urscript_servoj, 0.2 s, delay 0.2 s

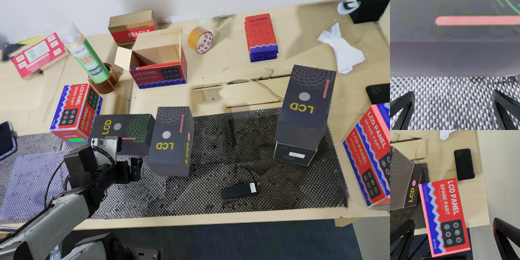R joints -14 78 98 -83 -6 -12, 279 -362 307, 45 -1 -89, -2 -100 1, 98. L joints 17 66 14 4 11 11, 268 357 34, 68 1 -73, 2 -100 1, 98. Camera 11 -10 705, 47 20 -86, 9 -98 -18
servoj([-0.2434, 1.3637, 1.7032, -1.4499, -0.0962, -0.2062]) # right
rq_move(0) # right
servoj([0.2890, 1.1563, 0.2487, 0.0654, 0.1952, 0.1980]) # left
rq_move(0) # left

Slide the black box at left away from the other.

servoj([0.2820, 1.1723, 0.2598, 0.0770, 0.1989, 0.1938]) # left
